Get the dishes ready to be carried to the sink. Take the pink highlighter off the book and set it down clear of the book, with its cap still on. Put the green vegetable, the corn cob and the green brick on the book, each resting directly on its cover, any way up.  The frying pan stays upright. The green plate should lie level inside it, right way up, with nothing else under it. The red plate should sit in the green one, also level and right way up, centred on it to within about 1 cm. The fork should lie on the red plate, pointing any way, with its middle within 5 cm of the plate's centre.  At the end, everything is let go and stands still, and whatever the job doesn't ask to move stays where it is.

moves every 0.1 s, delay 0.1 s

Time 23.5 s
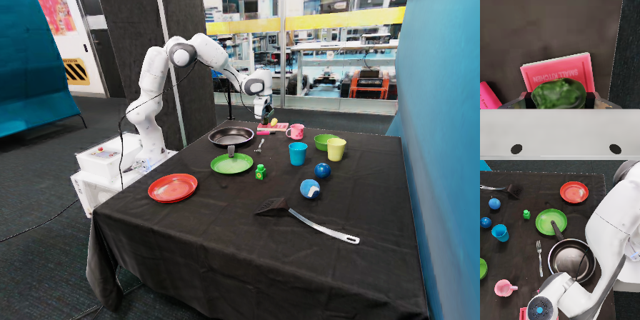C528 R533630606499600500454500411052e435525567

R501499499500500500514
hold
hold
hold
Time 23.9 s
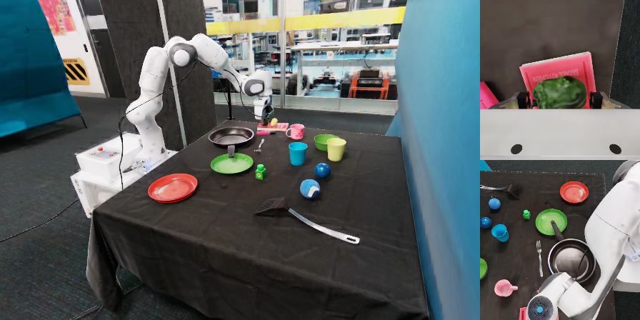C528 R533631605500600500454500411067e435525567

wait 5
R500489499
R499479497
R497465483
R495462471
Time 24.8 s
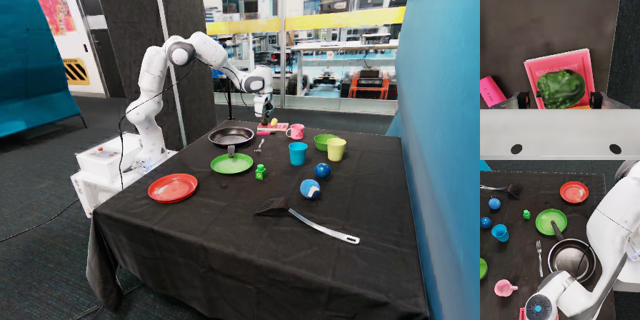C528 R534625604500600500454500411067e432523566

R493469452500499500500
R492478443
R491489437
R491493437
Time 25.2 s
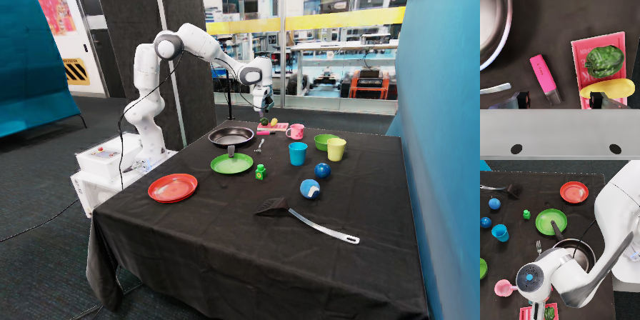C528 R531613584499600500455500411067e423516563

R491498439500499500500
R492499438
R492500437500499499500
R492500437
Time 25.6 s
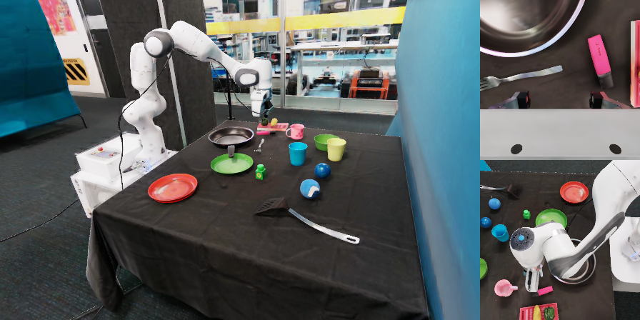C528 R527612558499600500456499410067e418514559

R492500438500499499500
R493500439
R493500438
R494500438501499500500
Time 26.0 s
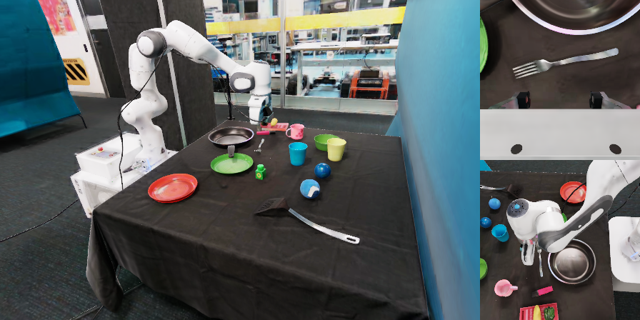C528 R523611531500600500456500410067e416513554

R493501437
R494500437500499500500
R494500437
R494501438500499500500
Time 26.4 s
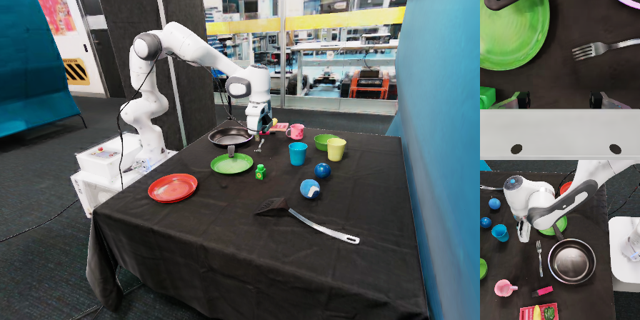C528 R519612505500600500458500409067e417516547

R494504437
R494506437500499500500
R495510447
R496513454
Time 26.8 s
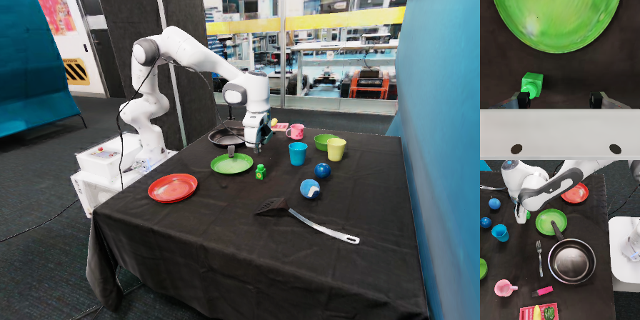C528 R515614479500600500459500409067e420520538

R499515473
R500515485500499500500
R501508497
R500502499
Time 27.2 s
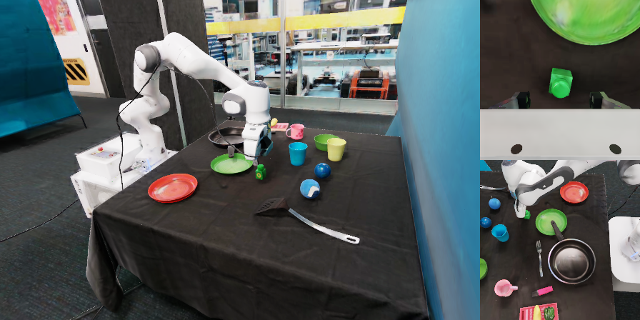C528 R514620469499600501459500409067e423525532

R500498499
hold
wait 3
R499511500
R499522500
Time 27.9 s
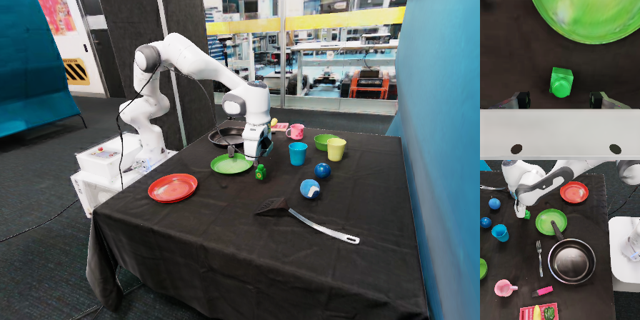C528 R514620468500600500460500409067e423525532

R500532499
R501531498
R501522499
R501515500
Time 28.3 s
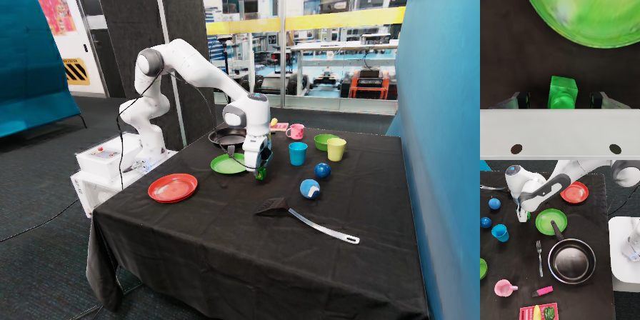C528 R514631468500600501460500409067e426529529

R501507500499500500460
R500502500499500500460
R500500500500500500460
R500500500500500500467
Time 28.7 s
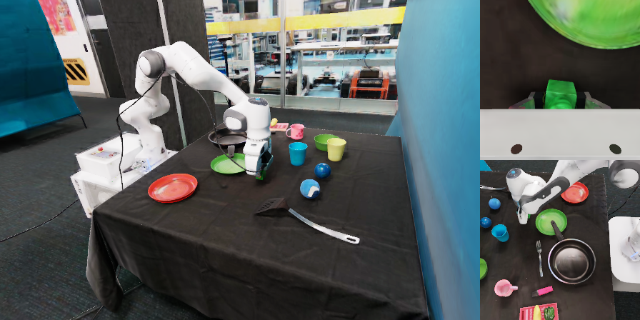C528 R514634468500600500460500408032e427530529

R500500500500500500471
R500500500500500500471
R500500500500500500471
R500493500
R500485500
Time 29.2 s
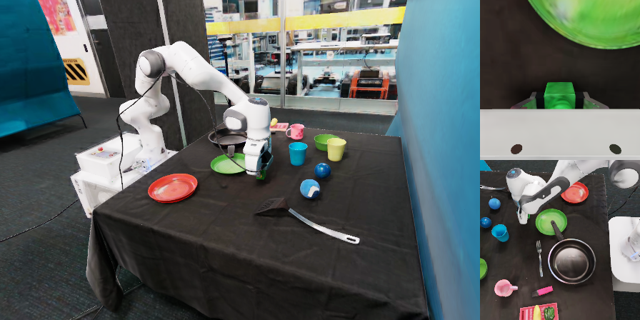C528 R514634468500600500460500408030e427529529

R499475500
R499472500
R500478500
R500484500
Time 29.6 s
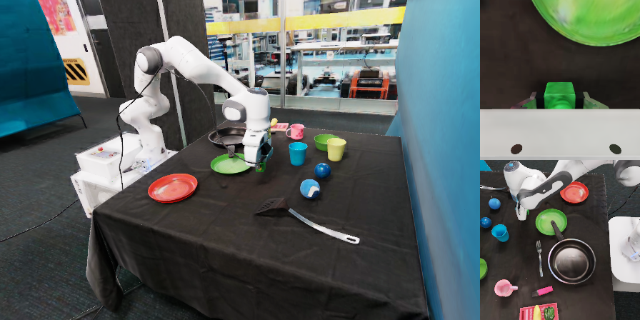C528 R514624468500600500460500408030e424526531

R500494501
hold
hold
hold
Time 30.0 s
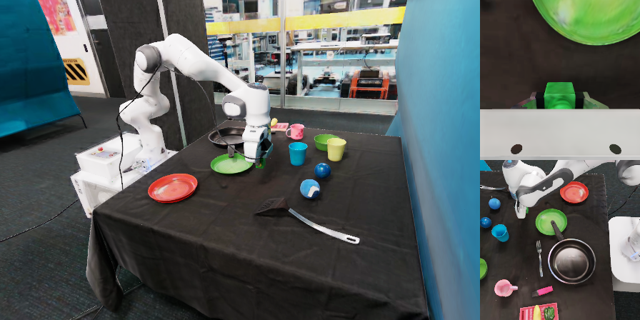C528 R514621468499600500460500408030e423525532

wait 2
R501490501
R501479502
R506472521500502500490
R511474539500504500490
R517486557500505500490
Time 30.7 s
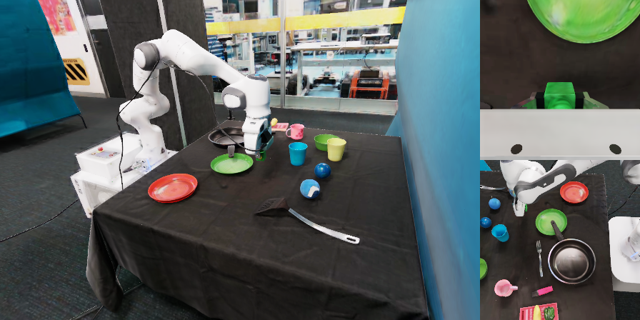C528 R516613473500600500458500409030e422523535

R517492560500505501490
R516497559500504501490
R517497559499504500490
R517499560499505500490
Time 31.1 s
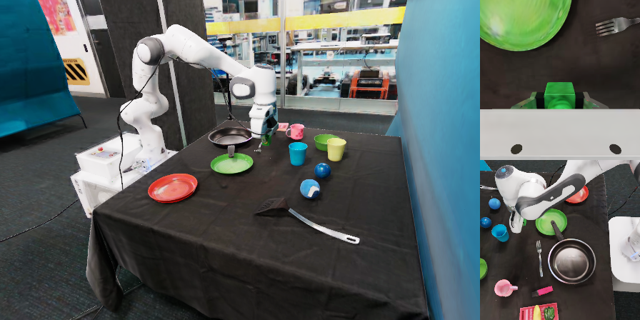C528 R524610498500600501453501412030e421519543

R517500559499505500490
R517500559499504500490
R518500558499504500490
R518500559499505500490
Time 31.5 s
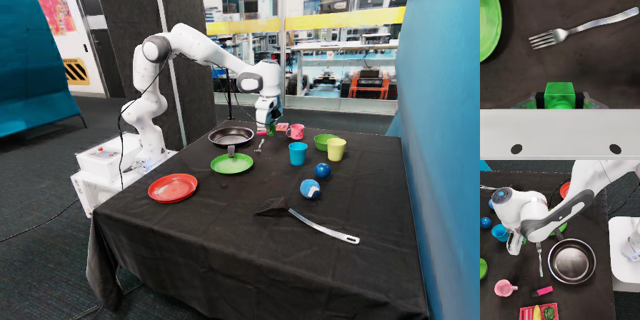C528 R532610523500600501447501415030e423518550

R519500559499505500490
R519500559499504501490
R519500558500504501490
R519500558500505501490
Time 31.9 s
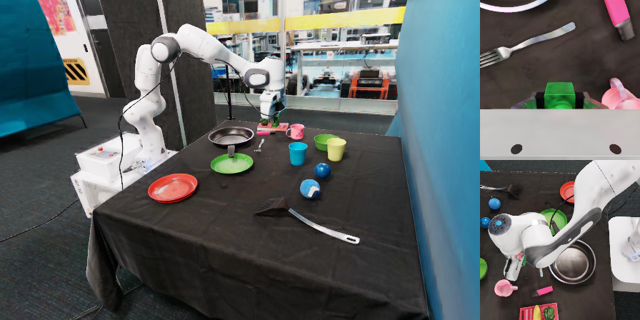C528 R540610549500600501442500418030e427520556

R520500558499505500490
R519502559499505500490
R520504559499504500490
R519511557499504501490
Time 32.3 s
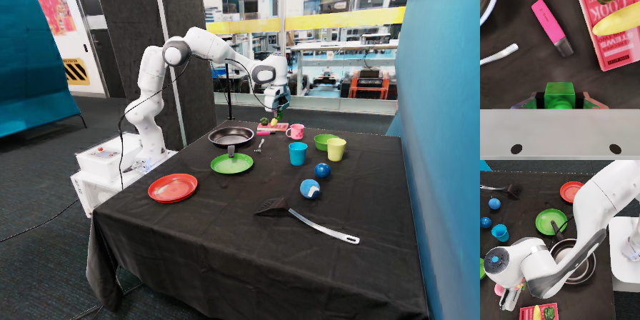C528 R549610574500600501437501422030e434525561

R520515556499505501490
R517526547499504500490
R514533537499504500490
R508533518499503500490
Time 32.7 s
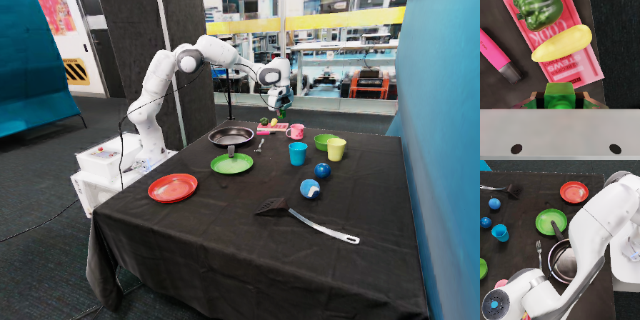C528 R556619596499600501433500426030e443533568

R505528508499502500490
R502518500
R501514499
R501508500499500499517
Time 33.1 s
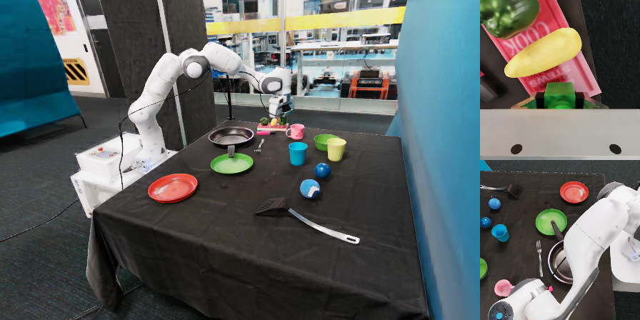C528 R557629599499600500431500428030e448539570

R501502500499500499517
R500499500499501499514
hold
hold
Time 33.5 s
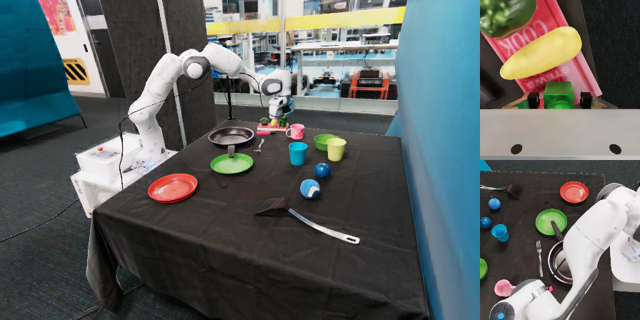C528 R558631599500600500431500428045e448540570

hold
hold
hold
hold
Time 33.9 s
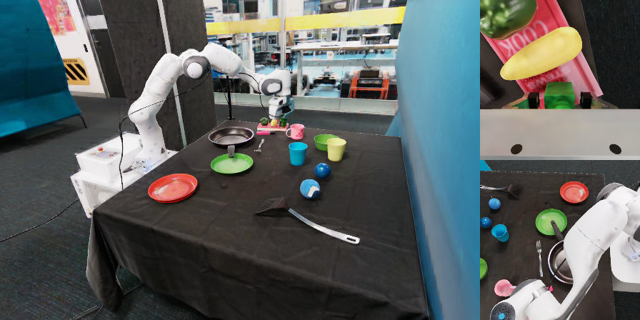C528 R558631599500600500430500428045e448539570

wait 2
R500488500
R500477500
R499458497501496501500
R497449495502493501500
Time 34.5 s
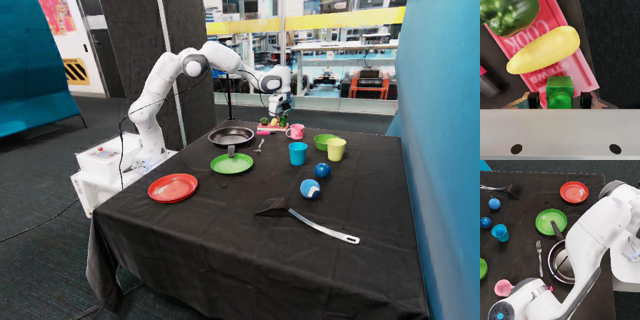C528 R558624599501600499431500427045e446537570

R487460472503487501487
R477476451503481502487
R472496437505478502493
R474499439505478500500
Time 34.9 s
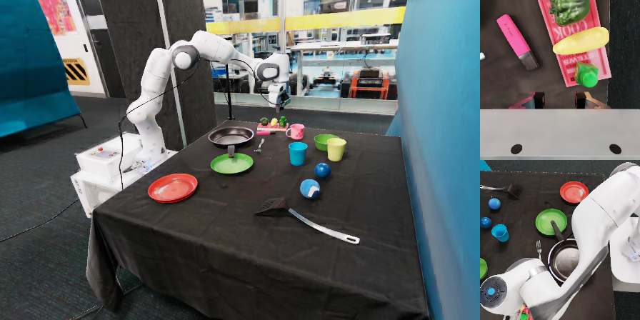C528 R551610585499600502449501414033e438528565

R473501443504478500500
R472500443504478500500
R473500441505478501500
R473500441505478500500
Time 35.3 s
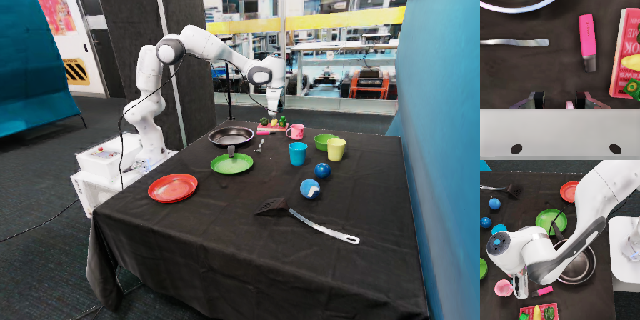C528 R540610560497600506479505402033e428520556

R473500442504478500500
R473499443504478500500
R473499442504479501500
R474500441505479501500
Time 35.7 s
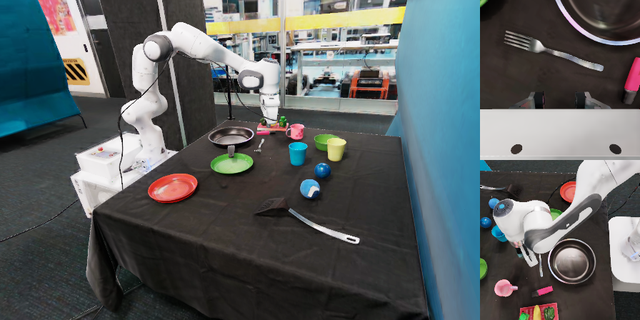C528 R528610535494599510511510401033e421517551

R474499441504478501500
R474499441504478501500
R474499441504478501500
R475499440504478500500
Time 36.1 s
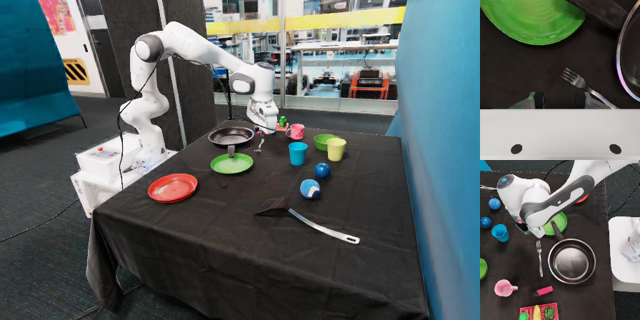C528 R516610510489599512541515410033e418516545

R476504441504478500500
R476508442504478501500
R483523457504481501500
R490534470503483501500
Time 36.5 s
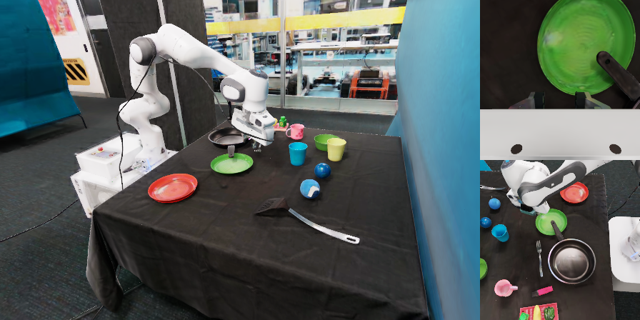C528 R505613486485598513567520428033e417519538

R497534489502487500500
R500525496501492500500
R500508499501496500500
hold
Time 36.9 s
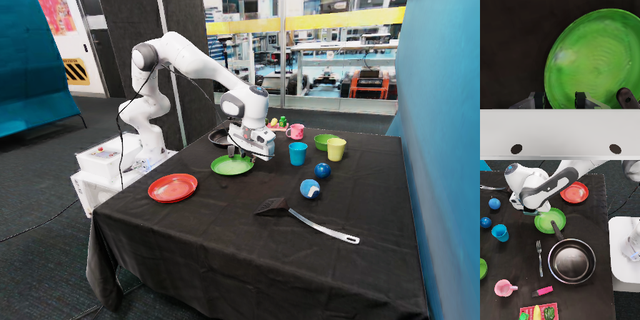C528 R502624481482598513577522440033e420523532

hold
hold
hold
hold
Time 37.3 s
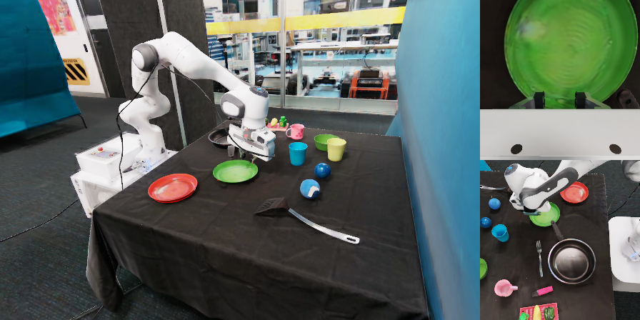C528 R502624481482598513577522441033e420523532

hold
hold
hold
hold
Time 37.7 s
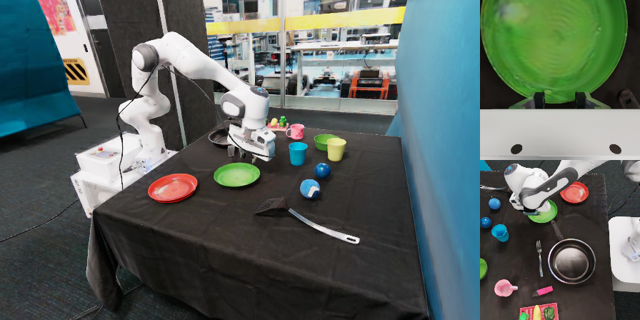C528 R503624481482597514578522441033e421523532

R502493493
R504487486
R507487469
R510493458
R512503453
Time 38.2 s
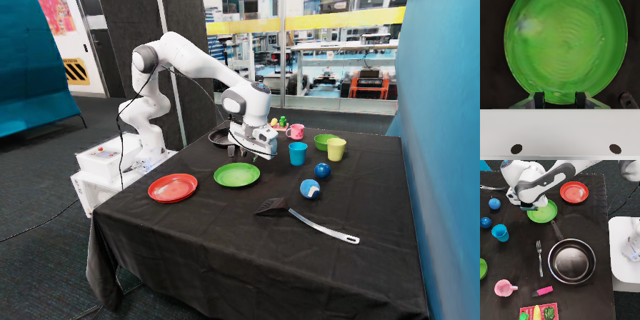C528 R504620472483598513578522441033e422526529

R512506456
R509509472
R506511484
R502508496
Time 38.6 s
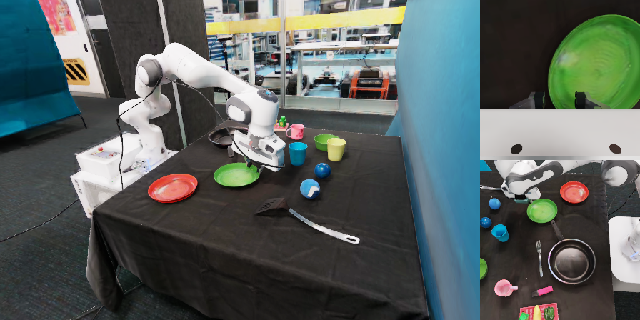C528 R508623457482597514577523441033e427536521

R501502498
hold
hold
hold
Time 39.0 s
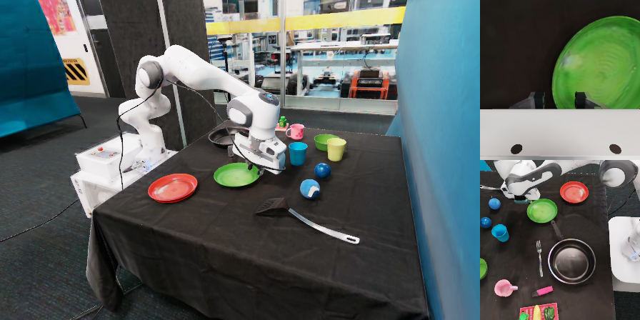C528 R508625456482597514577522441033e428537520

hold
R500508501
R500516501
R500521500
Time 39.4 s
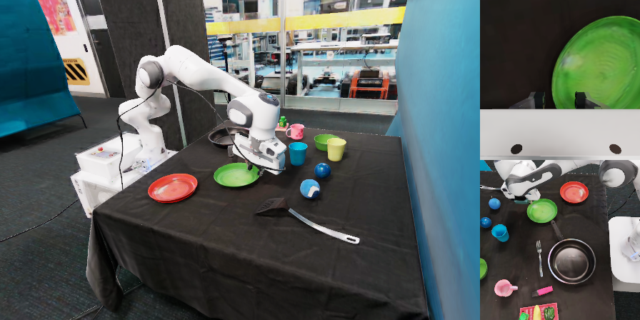C528 R508626457482597514578523441033e428538520

R500520499
R500514499
R501511500
R501506499499500499467
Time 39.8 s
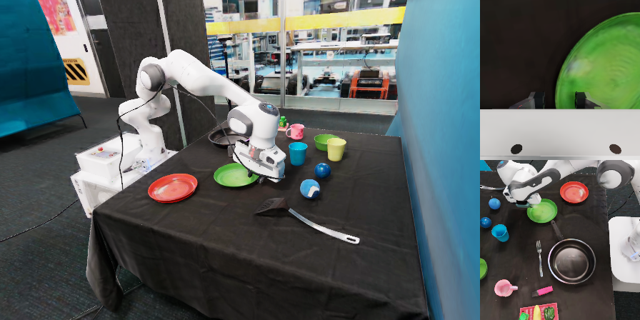C528 R508633457482597514578523441033e429540519

R501502499499500499467
R500500500499500500482
hold
hold
